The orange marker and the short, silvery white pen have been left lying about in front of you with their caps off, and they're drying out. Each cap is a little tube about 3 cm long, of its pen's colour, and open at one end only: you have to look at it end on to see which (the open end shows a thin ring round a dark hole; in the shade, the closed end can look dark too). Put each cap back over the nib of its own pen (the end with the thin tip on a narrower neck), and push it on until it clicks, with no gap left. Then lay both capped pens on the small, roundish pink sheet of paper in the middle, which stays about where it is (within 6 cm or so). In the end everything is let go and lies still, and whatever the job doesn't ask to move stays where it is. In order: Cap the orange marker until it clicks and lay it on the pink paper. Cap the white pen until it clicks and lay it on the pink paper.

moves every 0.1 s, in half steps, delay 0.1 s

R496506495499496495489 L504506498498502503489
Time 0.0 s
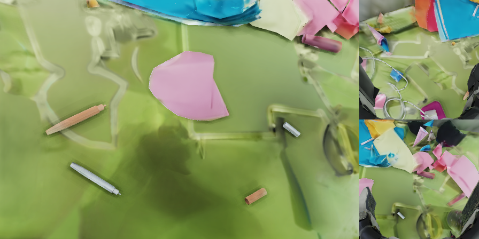C567 R618606329491557582599498513120e669610226 L474602334524556579595503469120e444611222

R493512489495492488489 L508514493495502504489
R483524477490484478485e533458507 L520530486490506510484e467466493
R477532468487478470491e539444513 L528540479485508514490e456452493
R469546453483466458486 L537558471479512520485
R463556444478458450490 L548568465474514522490
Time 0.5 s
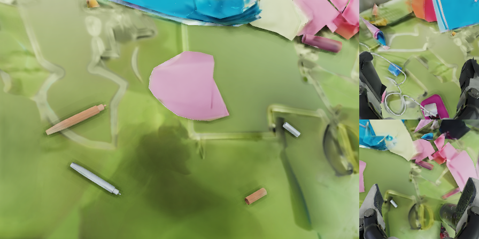C567 R614613323491565575595482527101e674604229 L478608331522565573593508465099e439605221

R459560442475452451486 L550572464473516524486e464444530
R455560442474448453490e508460546 L552570465473518524490e466440540
R454562439474446457486e516436553 L550574462472520525485
R462560441476444457490 L550574464471520523490
R464560442474440460486 L552572465471520518486e513494558
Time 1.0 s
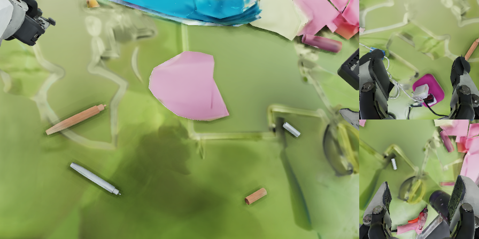C567 R603630307493584553558460571079e675594239 L490628321515585551584516448077e434596230

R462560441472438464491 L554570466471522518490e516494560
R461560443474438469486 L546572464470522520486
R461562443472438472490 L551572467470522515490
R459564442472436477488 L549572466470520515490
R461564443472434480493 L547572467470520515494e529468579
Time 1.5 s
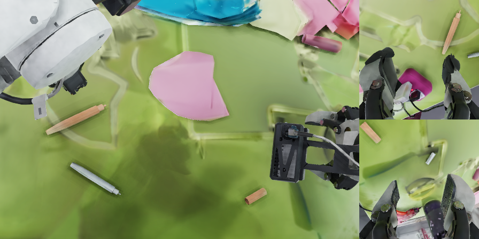C567 R593647290496596526496474596058e670586253 L503647311508597523570511430056e439594246

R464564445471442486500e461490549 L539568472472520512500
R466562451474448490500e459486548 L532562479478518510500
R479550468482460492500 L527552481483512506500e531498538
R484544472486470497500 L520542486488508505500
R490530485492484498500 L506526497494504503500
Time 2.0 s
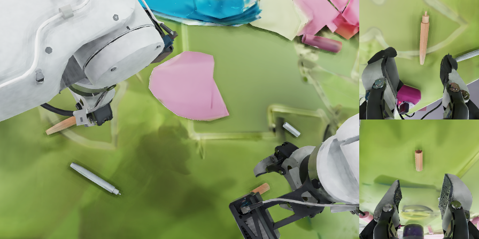C567 R585662278499600504450496586053e661586264 L512663304502600502559501419052e447591259

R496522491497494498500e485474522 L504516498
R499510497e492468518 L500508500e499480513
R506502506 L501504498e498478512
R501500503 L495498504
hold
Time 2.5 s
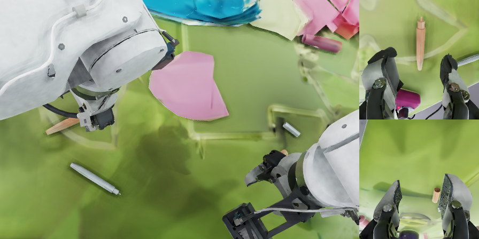C567 R584666276500600501445499584053e659583266 L513666304501600500557499418052e448590261

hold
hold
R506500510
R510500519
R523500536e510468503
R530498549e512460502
